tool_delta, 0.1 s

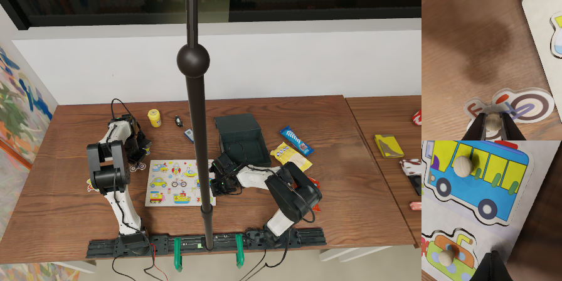R 18 978 406, -42 90 7, 86 37 33, 0. L -325 933 514, -5 99 -12, 90 0 -43, 12. Camera 997, 0 82 57, 100 0 0

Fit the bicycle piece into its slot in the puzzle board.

R490507503498498500500 L507546489501503506488
